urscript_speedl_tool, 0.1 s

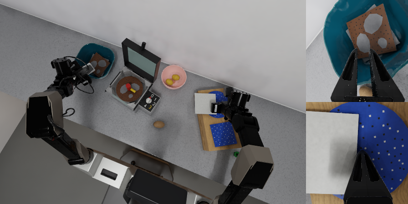R 346 795 190, 0 86 50, 100 0 0, 0. L -347 757 378, 22 63 75, 49 59 -64, 17. Camera 907, 0 97 24, 100 0 0

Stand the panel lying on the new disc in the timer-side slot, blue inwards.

speedl(in_tool([0.039, 0.014, -0.076, 0.00, 0.00, 0.00]), a=5) # right
rq_move(255) # right
speedl(in_tool([0.000, 0.000, 0.000, 0.00, 0.00, 0.00]), a=5) # left
rq_move(207) # left
